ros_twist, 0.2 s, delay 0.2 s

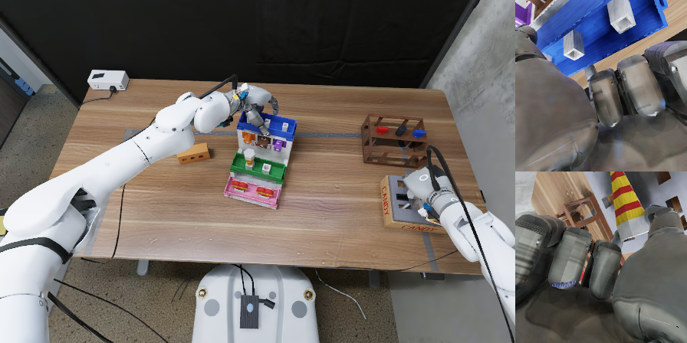R 473 -458 114, 14 -54 -83, -99 -6 -12, 32, tips -63 -144 230, -62 -186 231, -28 -145 132, -7 -147 129, 13 -153 122. L 676 -32 174, -4 -18 -98, 97 -24 1, 67, tips -75 130 219, -77 211 220, -33 152 123, -12 153 120, 8 159 113. Camera 157 1 848, 46 0 -89, 1 -100 0

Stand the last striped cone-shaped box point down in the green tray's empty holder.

right_twist: {linear: {x: 0.062, y: 0.246, z: 0.059}, angular: {x: 0.66, y: 0.05, z: 0.13}}
right_gripper: {position: 0.017}
right_thumb: {thumb_x: 0.000, thumb_y: 0.000, thumb_z: 0.000}
right_index: {index_x: 0.000, index_y: 0.000, index_z: 0.000}
right_middle: {middle_x: 0.000, middle_y: 0.000, middle_z: 0.000}
right_ring: {ring_x: 0.000, ring_y: 0.000, ring_z: 0.000}
right_little: {little_x: 0.000, little_y: 0.000, little_z: 0.000}
left_twist: {linear: {x: -0.056, y: 0.148, z: 0.102}, angular: {x: -0.11, y: 0.04, z: -0.07}}
left_gripper: {position: 0.070}
left_thumb: {thumb_x: 0.000, thumb_y: 0.000, thumb_z: 0.000}
left_index: {index_x: 0.000, index_y: 0.000, index_z: 0.000}
left_middle: {middle_x: 0.000, middle_y: 0.000, middle_z: 0.000}
left_ring: {ring_x: 0.000, ring_y: 0.000, ring_z: 0.000}
left_little: {little_x: 0.000, little_y: 0.000, little_z: 0.000}
